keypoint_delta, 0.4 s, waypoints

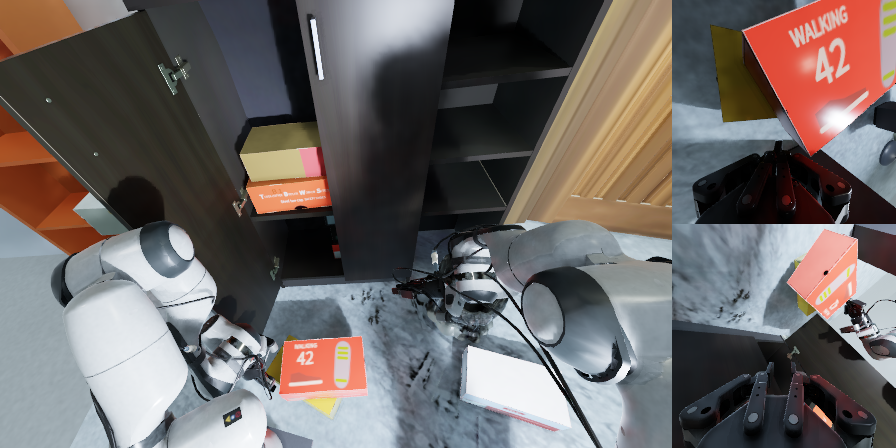R 112 863 473, -81 52 27, -55 -53 -65, 31. L -341 1036 223, 31 91 -27, 81 -40 -42, 0. Camera 1218, -9 73 68, 99 12 0

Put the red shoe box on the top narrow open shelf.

R494536446514485542503506516 L500500500497502502504499498
